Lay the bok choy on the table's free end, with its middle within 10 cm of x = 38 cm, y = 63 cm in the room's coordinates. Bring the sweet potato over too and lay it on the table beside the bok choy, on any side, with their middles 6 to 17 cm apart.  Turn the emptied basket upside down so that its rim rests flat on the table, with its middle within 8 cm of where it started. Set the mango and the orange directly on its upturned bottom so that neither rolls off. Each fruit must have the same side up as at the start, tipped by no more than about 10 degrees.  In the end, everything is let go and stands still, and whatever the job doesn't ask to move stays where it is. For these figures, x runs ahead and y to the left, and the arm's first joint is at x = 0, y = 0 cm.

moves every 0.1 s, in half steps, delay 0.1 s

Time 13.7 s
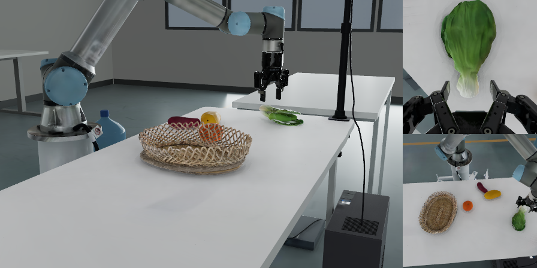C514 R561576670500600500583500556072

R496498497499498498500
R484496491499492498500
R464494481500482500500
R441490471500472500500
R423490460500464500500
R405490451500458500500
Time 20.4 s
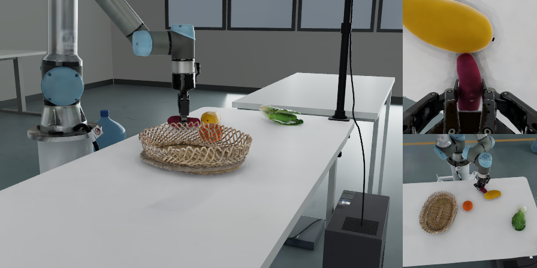C514 R484589635500600500489500599039

R500408500
R500412500
R500430500
R500464500
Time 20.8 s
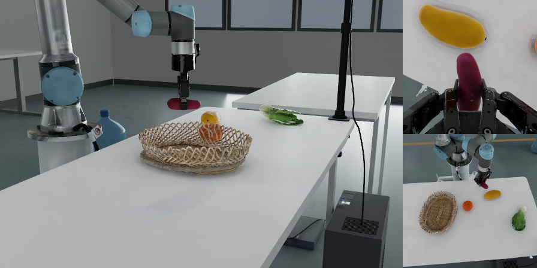C514 R484574635500600500489500599039

R501484502
hold
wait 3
R513498502
R549494510
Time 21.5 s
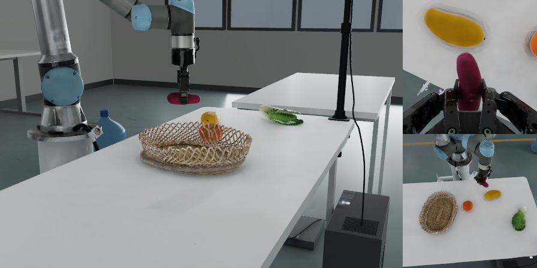C514 R484571635500600500489500599039

R600492521
R645496528
R673508529
R688522528
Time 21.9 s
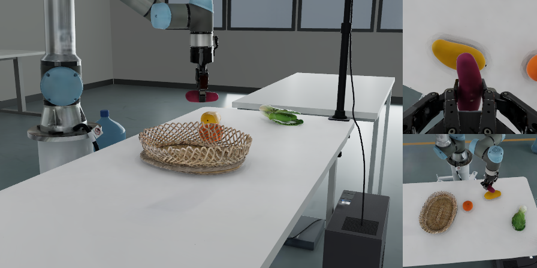C514 R503570639501600500489500599039

R682538522
R664546518
R628546510
R581534506
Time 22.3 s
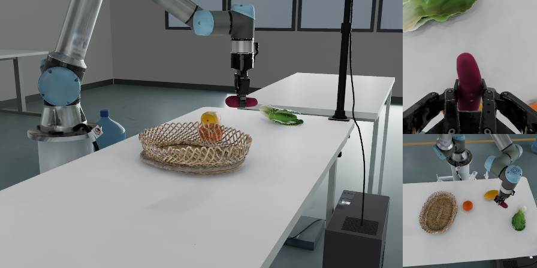C514 R535576643501600500489500599039

R535518502
R508506498
hold
hold
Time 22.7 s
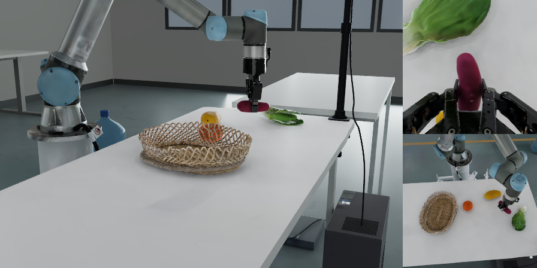C514 R543579644500600500489500599039

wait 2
R500510500
R500518500
R500524500
R498522501
R498520501
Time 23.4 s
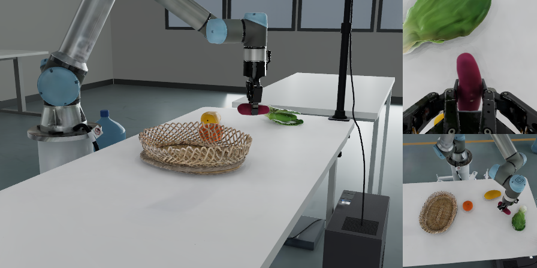C514 R543582643500600500489500599039

R498518501
R498514501
R500512500
R500512500
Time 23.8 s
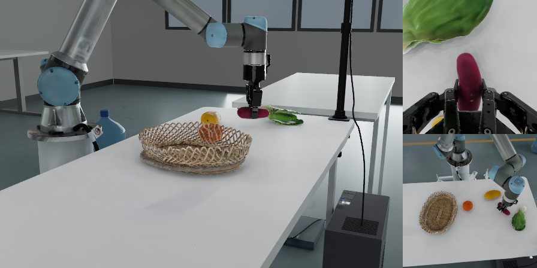C514 R543585643500600500489500599039

R500514500
R498512501
R498512501
R498510501
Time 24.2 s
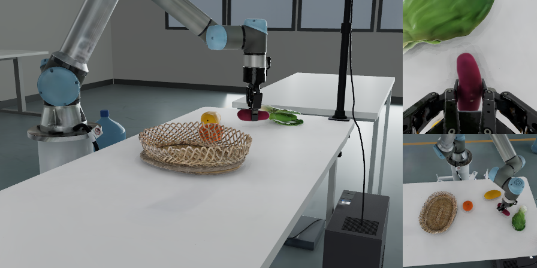C514 R543587643500600500489500599039

R498510501
R498508501
R498508501
R500506500
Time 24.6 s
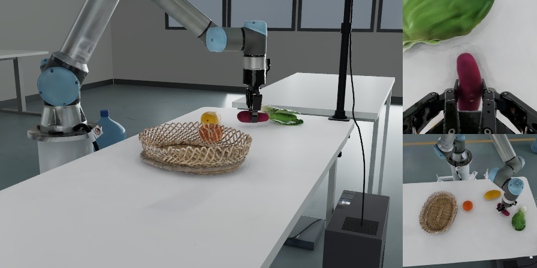C514 R543588643500600500489500599039

R500506500
R500506500
R500506500
R498508501
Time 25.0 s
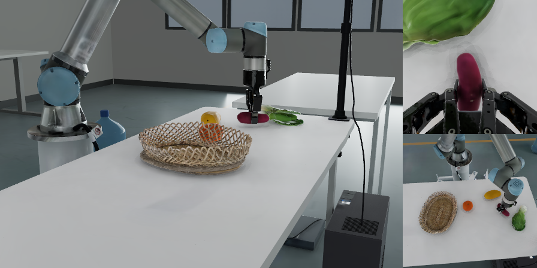C514 R543589643500600500489500599039

R498508501
R498508501
R500508500
R498508501
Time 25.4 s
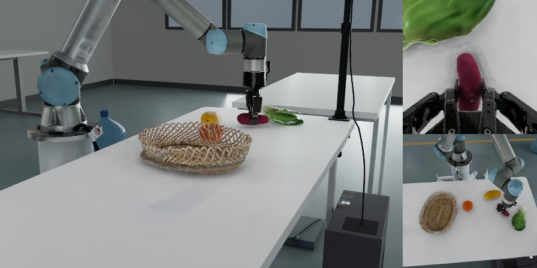C514 R543590643500600500489500599039

R498504501
hold
hold
hold
R500500500501500502531
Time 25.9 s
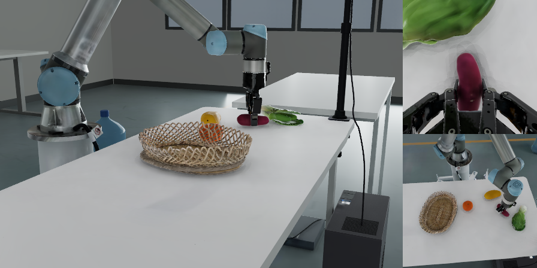C514 R543591643500600500489500599039

R500500500501500502531
R500500500501498502531
R500500500500498500525
R500480500500500500511
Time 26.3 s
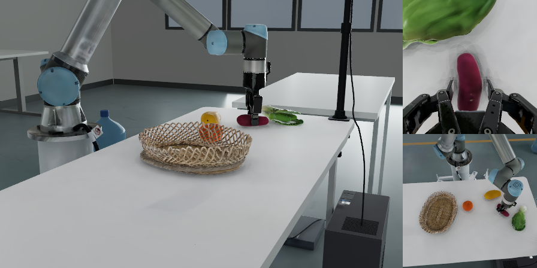C514 R542591644499600500488500599064

R502460499
R502428499
R503410501
R503414501
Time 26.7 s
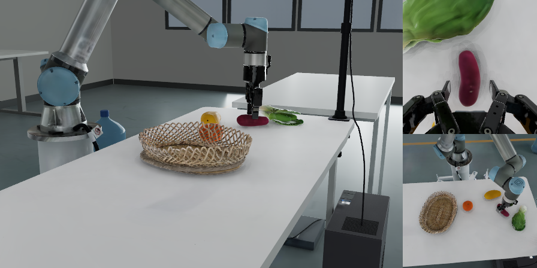C514 R542583644499600500489500599070

R503430501
R502462499
R502480499
R502496499
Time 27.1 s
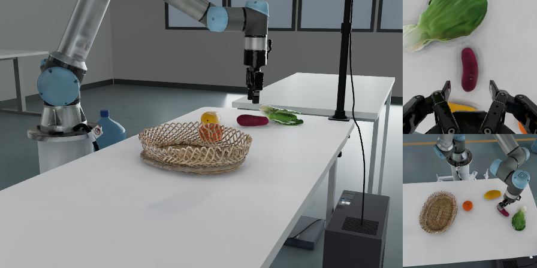C514 R542572644499600500489500599070

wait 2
R501498488
R497498456503506501500
R490498410506514503500
R480500363511524503500
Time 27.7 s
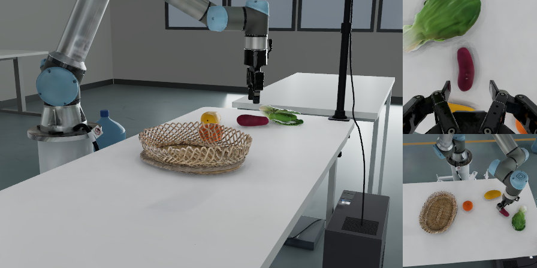C514 R542572639499600501491499600070

R466500325515532503500
R451498297516538500500
R431496276520542498500
R410496267521546497500
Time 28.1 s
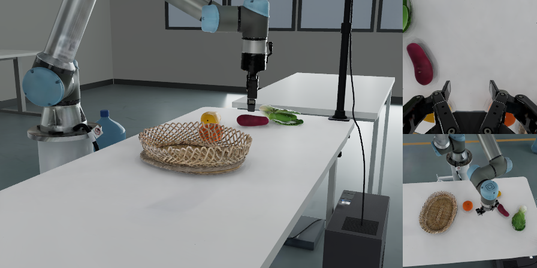C514 R536572607499599510511490599070

R387494263522548495500
R369492271521548493500
R350490283520548491500
R343488303519548490500
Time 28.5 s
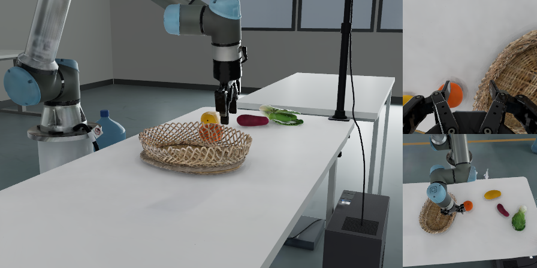C514 R515570564507597523539476589070

R338488327517546489500
R343488353514542488500
R355488380511536487500
R378488409509530488500
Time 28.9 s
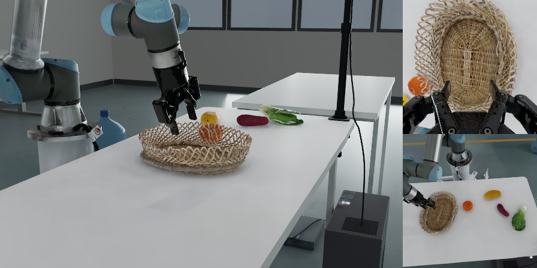C514 R487568533522593529560464571070

R406492435506522490500
R442496461503514494500
R475498484501506497500
R495500498
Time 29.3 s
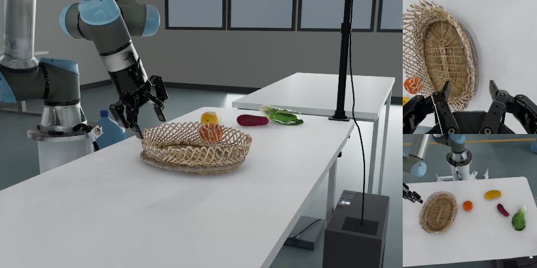C514 R471567522531591529567458562070

hold
hold
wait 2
R505510504500500500480
R507522508500500500480
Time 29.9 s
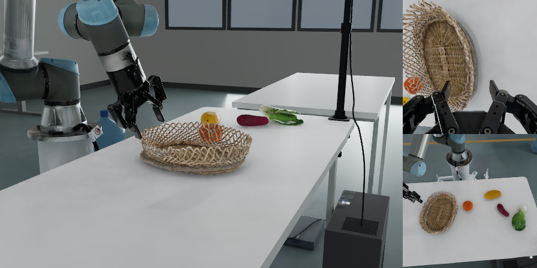C514 R471567522531591528567458561070

R510530510500500500481
R507526508
R507526508
R507526508
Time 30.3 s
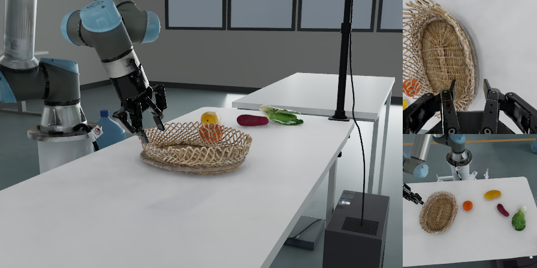C514 R472570523531591528567458562050

R507528510
R507526508
R507524508
R506522506
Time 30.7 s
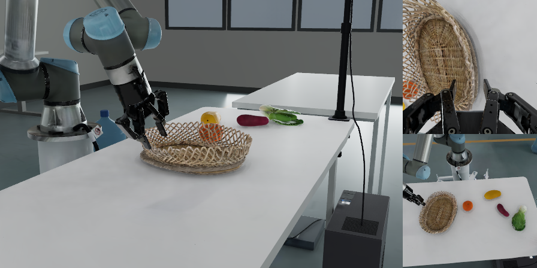C514 R473575524531591528567458562050

R506520506
R505518504
R506518506
R505514504
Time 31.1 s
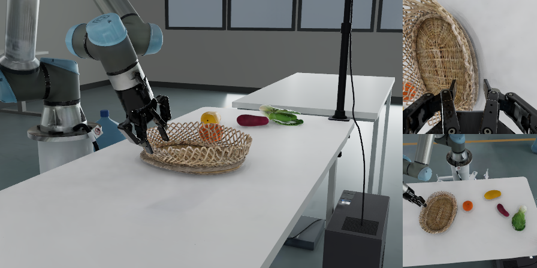C514 R474577525531591528567458562050

R503514505
R502512504
R502512504
R502512504
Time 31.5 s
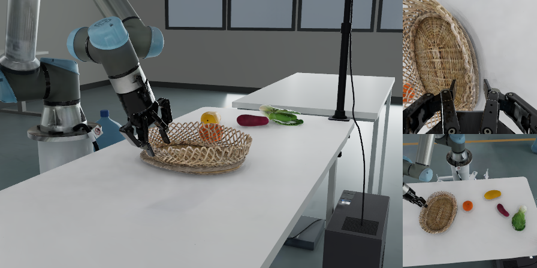C514 R475579526531591528567458562050

R502512504
R502510504
R502510504
R502508504
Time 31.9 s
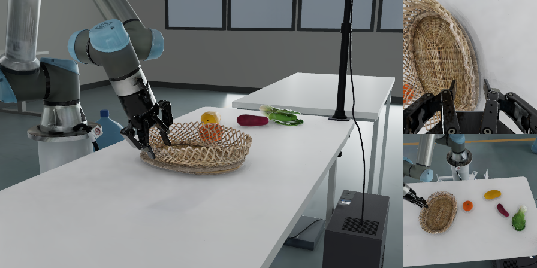C514 R475580526531591528567458562050

R501510502
R501508502
R501510502
R502508504
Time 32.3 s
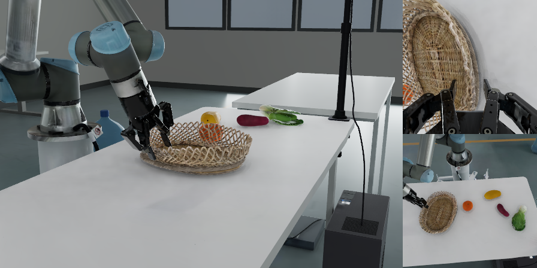C514 R476581527531591528567458562050

R502510504
R502508504
R501510502
R501508502
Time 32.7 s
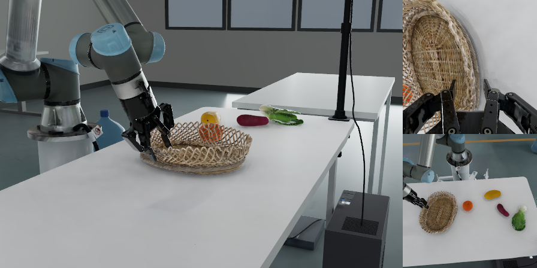C514 R476582527531591528567458562050

R501508502
R501506502
R501506502
R501504502
R501504502
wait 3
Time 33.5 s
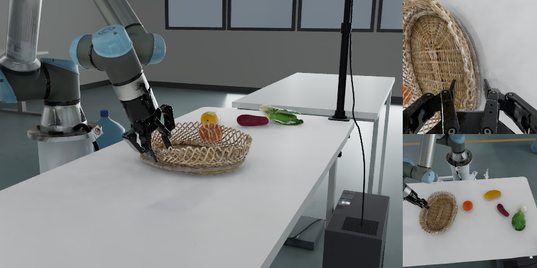C514 R476583527531591528567458561050

hold
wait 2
R500500500500502500460
R500500500500502500460
R498500501500500500460
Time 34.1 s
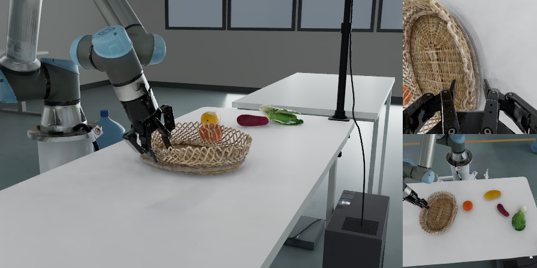C514 R476584527531591528567458561042

R498498501500500500466
R498500501500500500482
R499500498500500500486
R499498498500500500487
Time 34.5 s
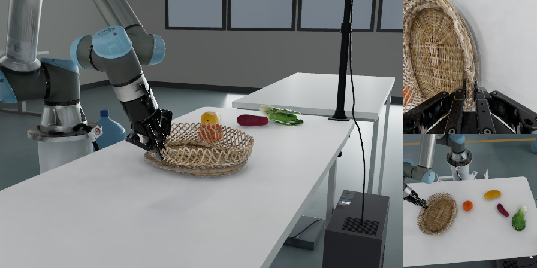C514 R476584527531591528567458561013

R500498500500500500487
hold
hold
hold
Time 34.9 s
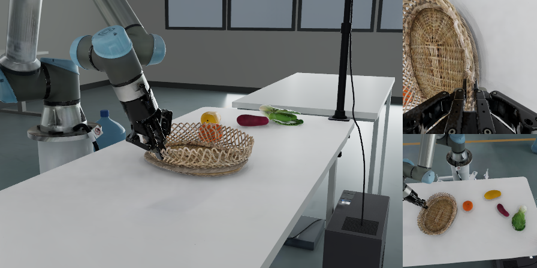C514 R476584527531591528567458561013

hold
R500478500
R500458500496498502490
R507436501481492503490
R514432501468488504490
R518426504457484505490
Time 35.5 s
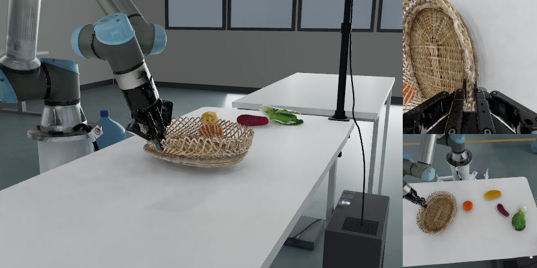C514 R477576528529593523566463565013

R518426504458486507490
R518428504458484507490
R520430503458486507490
R517432502457484505490
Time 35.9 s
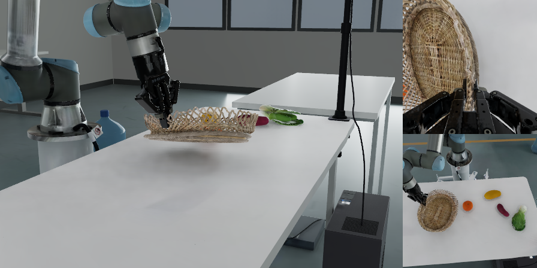C514 R480563528524597501560484578013

R518434504457484505490
R517438502458484507490
R520440503458484507490
R518444504458484507490
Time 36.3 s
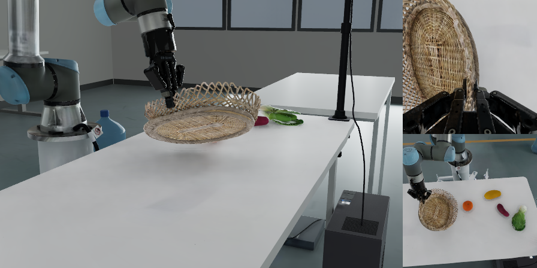C514 R483552529521595477552509585013

R518448504457484505490
R518454504458484507490
R518458504458484507490
R519464506458484507490
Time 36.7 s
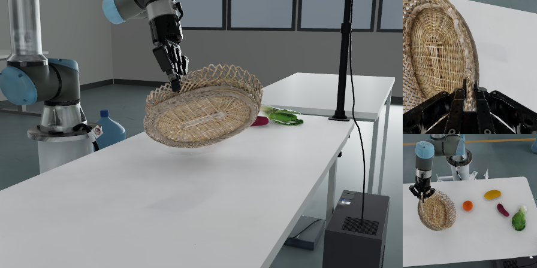C514 R487543529521587455543533584013

R519466506457486505490
R519472506457486505490
R518474504458484507490
R518482504458484507490
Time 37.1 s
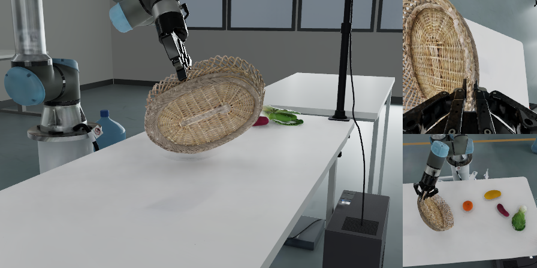C514 R490537530523573435534556575013

R519486506458484507490
R519492506458484507490
R519494506458484507490
R519496506459484509490
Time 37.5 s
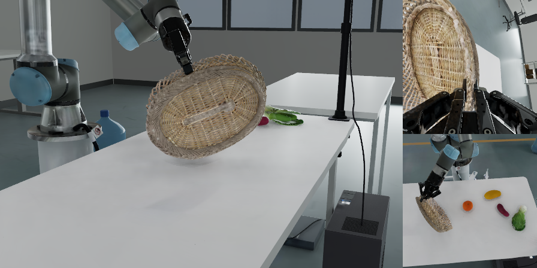C514 R493535531528554421524576561013

R517496507458486507490
R517498507458486507490
R517504507458486507490
R512506505473490505490
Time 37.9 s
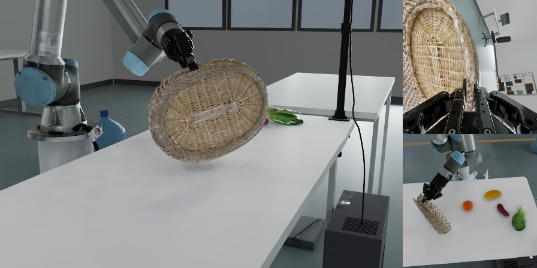C514 R497534532534533412516590540013

R511508503478492505490
R509506504480492504490
R514510504473490505490
R508506502481494503490
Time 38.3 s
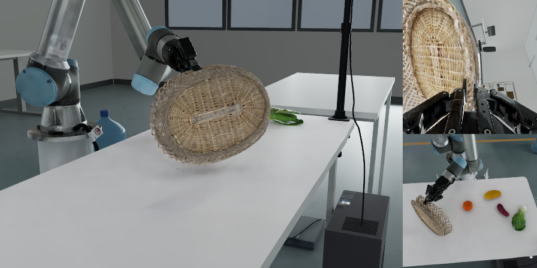C514 R499535533539520410511596526013

R507508501484494504490
R505506502486494503490
R505510502483494502490
R504508500483494502490
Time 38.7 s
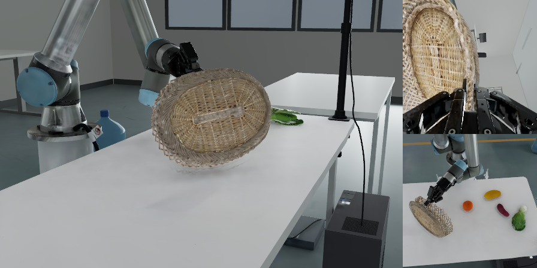C514 R500536534542511410508598516013

R504508500486496503490
R503506501490496503490
R503506501492498502490
R500506500492496502490
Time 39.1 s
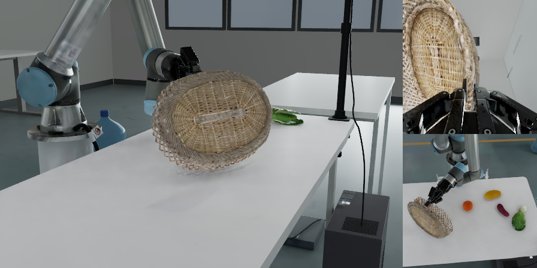C514 R500537534545504411506599508013

R502506499491496500490
R499506498491496500490
R502506499492498502490
R500506500492498502490
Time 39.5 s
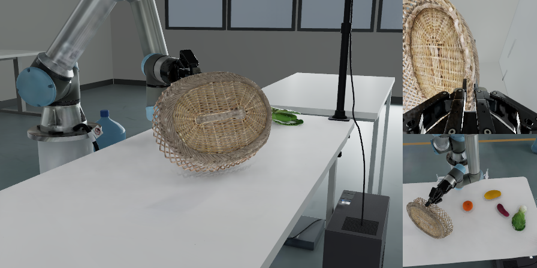C514 R501538534547500412506600503013

R502506499494498501490
R500506500494498501490
R502506499494498501490
R500506500492498502490
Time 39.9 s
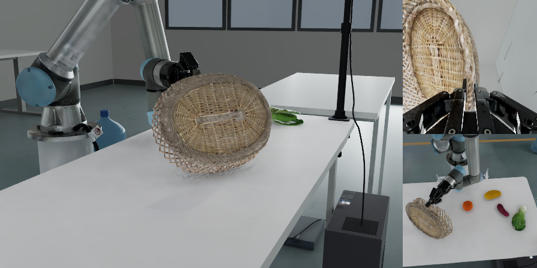C514 R501539534548497412505600499013

R502506499492498502490
R499506498492498502490
R501506497494498501490
R499506498
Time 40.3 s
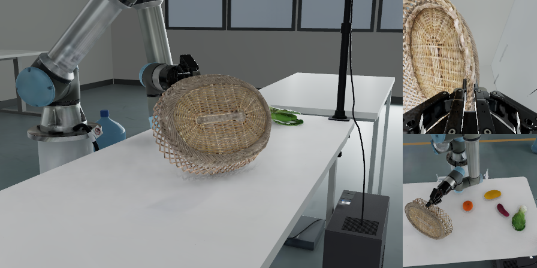C514 R501540534549493413504600494013

hold
hold
hold
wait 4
R494502510504500503540
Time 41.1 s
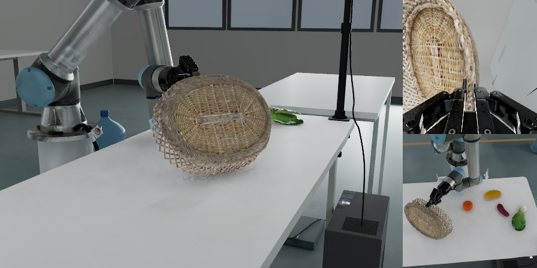C514 R501540534550492414504600493013

R488502520508500507540
R490500519507500505540
R489498517509500504540
R488500520510500506540
